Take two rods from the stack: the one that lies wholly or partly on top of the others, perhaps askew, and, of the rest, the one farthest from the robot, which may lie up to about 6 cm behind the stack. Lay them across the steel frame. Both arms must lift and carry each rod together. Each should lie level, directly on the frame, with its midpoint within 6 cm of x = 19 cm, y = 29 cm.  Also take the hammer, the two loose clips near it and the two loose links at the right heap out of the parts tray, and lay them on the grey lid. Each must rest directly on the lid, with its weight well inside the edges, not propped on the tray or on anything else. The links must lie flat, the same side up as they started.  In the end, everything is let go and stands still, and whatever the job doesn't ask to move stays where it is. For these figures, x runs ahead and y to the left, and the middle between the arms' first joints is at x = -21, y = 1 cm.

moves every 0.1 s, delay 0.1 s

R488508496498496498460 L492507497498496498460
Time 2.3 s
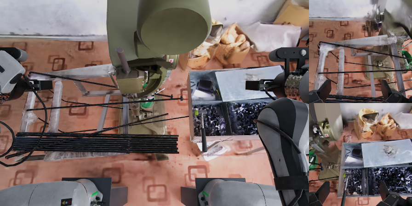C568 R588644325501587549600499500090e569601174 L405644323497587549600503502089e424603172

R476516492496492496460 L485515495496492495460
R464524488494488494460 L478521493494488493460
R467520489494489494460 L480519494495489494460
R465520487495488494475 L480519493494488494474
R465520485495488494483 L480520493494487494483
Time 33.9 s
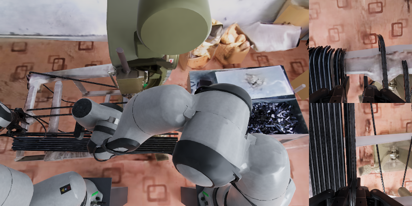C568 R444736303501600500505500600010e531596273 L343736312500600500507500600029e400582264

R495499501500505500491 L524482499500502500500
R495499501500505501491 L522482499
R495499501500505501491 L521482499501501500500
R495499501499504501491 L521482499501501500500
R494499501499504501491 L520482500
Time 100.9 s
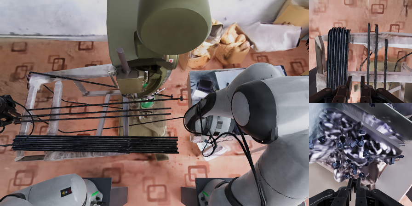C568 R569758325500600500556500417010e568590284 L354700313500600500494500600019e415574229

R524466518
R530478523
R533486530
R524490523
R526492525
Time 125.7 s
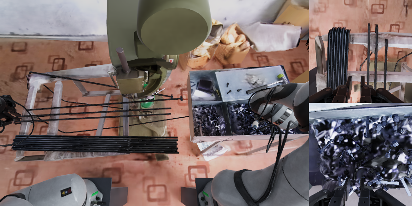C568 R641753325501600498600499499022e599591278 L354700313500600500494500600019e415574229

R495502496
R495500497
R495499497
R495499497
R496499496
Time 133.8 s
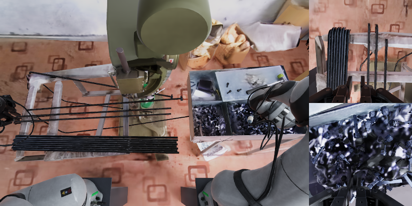C568 R641754327500600499597500477011e599593281 L354700313500600500494500600019e415574229

R478481540501519500490
R480488545501518500490
R488492536501513500490
R491495538501513500490
R492498541500515500490
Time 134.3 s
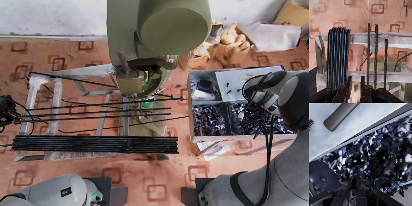C568 R633747340500600500591500459011e592591281 L354700313500600500494500600019e415574229

R491499547500517500490
R492500540500513500490
R491501542500513500490
R491501543500514500490
R490499549500516500490
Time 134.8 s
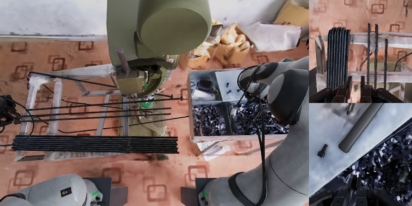C568 R629746353500600500584500446011e589593286 L354700313500600500494500600019e415574229

R493499540500513500490
R492499542500513500490
R491500544500514500490
R490499549500516500490
R492499540500513500490
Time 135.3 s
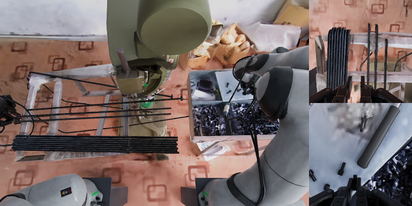C568 R625746366500600500575500434011e586598292 L354700313500600500494500600019e415574229

R492501541500513500490
R493502538500513500490
R494501537500513500490
R496501532500511500490
R497506526500511500490
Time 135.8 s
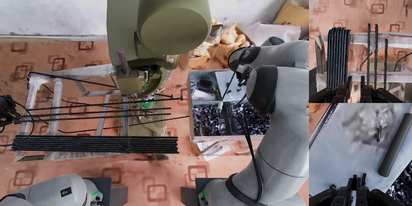C568 R621746378500600500565500424011e584603297 L354700313500600500494500600019e415574229

R499510520500511500490
R500512516500511500490
R500511514500510500490
R500510512500508500490
R501509510500508499490
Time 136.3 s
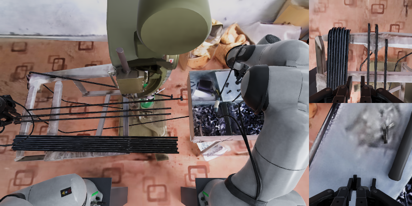C568 R620749383499600500557500418011e583607300 L354700313500600500494500600019e415574229

R501508509501507499490
R501508508501507499490
R501506509501506500490
R502503509501505499490
R502501510502504499490
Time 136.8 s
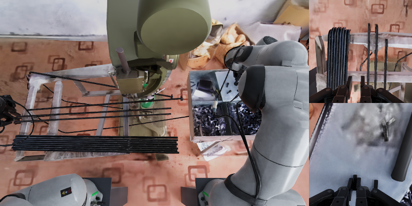C568 R619753383499600498553499415011e583609302 L354700313500600500494500600019e415574229

R502499509502503499490
R502499509502503499490
R502499509502503499490
R502499509502503499490
R502499509502503499490
R502499509502503499490
R502499508502503499490
R501500506
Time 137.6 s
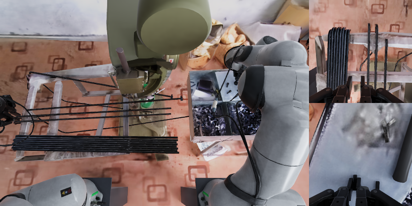C568 R620753384499600499551500414011e583610303 L354700313500600500494500600019e415574229

R501501503
hold
hold
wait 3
R500500501500500500514
R500500501500500500514
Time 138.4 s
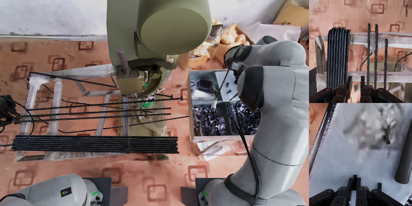C568 R620753385500600500550500413011e582610303 L354700313500600500494500600019e415574229

R500500500500500500514
R500500500500500500506
hold
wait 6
R499478498
R497457497
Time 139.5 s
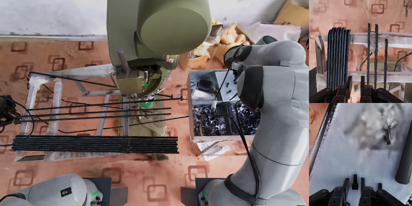C568 R620753385500600500550500413025e582609302 L354700313500600500494500600019e415574229

R490441486
R481430473
R471427455498499502500
R474446454497499501500
R471448444496498501500
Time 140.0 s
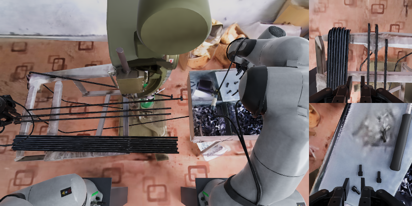C568 R616734384500600503549503413025e579600295 L354700313500600500494500600019e415574229

R480466453496498500500
R487478463496498500500
R493487472497498499500
R498493478497498499500
R499495482497498499500
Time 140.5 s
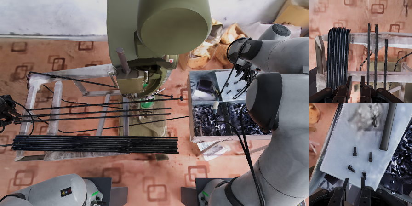C568 R611726377499600503549503413025e577591286 L354700313500600500494500600019e415574229

R500494484497498499500
R500493485497498499500
R500493485498498499500
R499493485498498499500
R499493485498498499500
R499493486498498499500
R499493486498498499500
R499493486498498499500
R499493486498498499500
R499493486498498499500
R499493487498498499500
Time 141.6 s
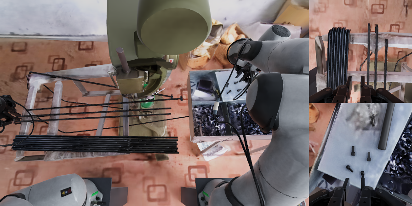C568 R612727376499600502549502413025e577591285 L354700313500600500494500600019e415574229

R498493489
R498495493
R498497495
R499499497
R499499498
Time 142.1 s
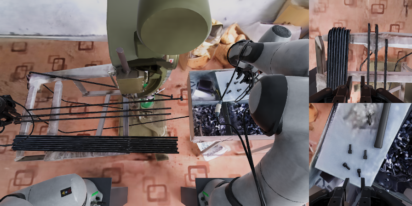C568 R612725373500600501550501414025e577589283 L354700313500600500494500600019e415574229

R499499498
hold
hold
hold
hold
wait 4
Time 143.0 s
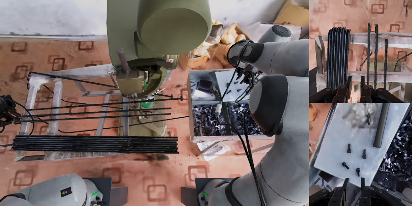C568 R611725373500600500550500414025e577589283 L354700313500600500494500600019e415574229

hold
hold
hold
hold
hold
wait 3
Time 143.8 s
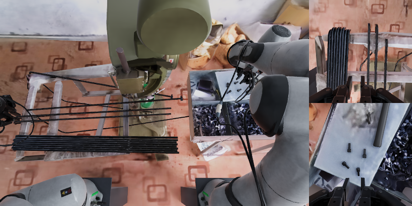C568 R611725372500600500550500414025e577589283 L354700313500600500494500600019e415574229

hold
hold
hold
hold
hold
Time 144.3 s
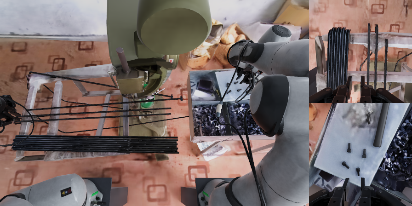C568 R611725372500600500550500414025e577589283 L354700313500600500494500600019e415574229

hold
hold
hold
hold
hold
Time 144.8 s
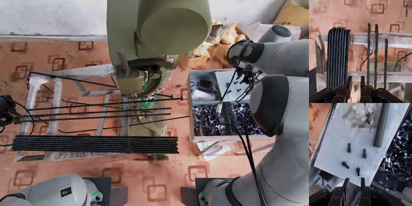C568 R611725372500600500550500414025e577589283 L354700313500600500494500600019e415574229

done
